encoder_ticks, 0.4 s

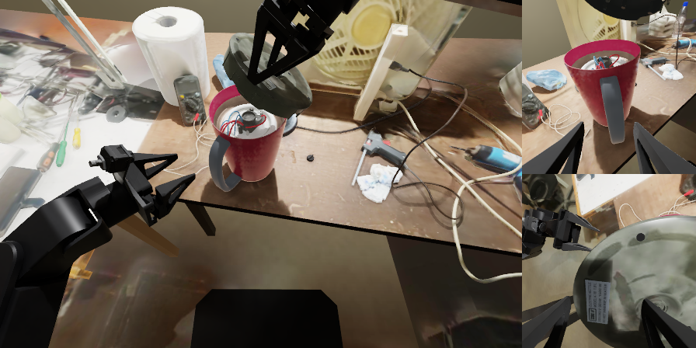R joints -88 30 86 -100 -118 -4 64, 502 19 330, -21 60 -77, 81 -34 -48, 68. L joints -14 -25 8 121 33 -39 -31, 432 166 189, 69 -68 -24, -71 -69 -11, 50. Torso joints 14. Base. Camera 217 24 534, 51 0 -86, 0 -100 0
1048,2385,3028,913,711,2004,2771,68,1884,1766,2136,3429,2421,1601,1697,50,14,0,0,2048

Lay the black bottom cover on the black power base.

1131,2436,2950,898,704,2099,2751,27,1916,1707,2162,3427,2476,1527,1766,50,14,0,0,2048
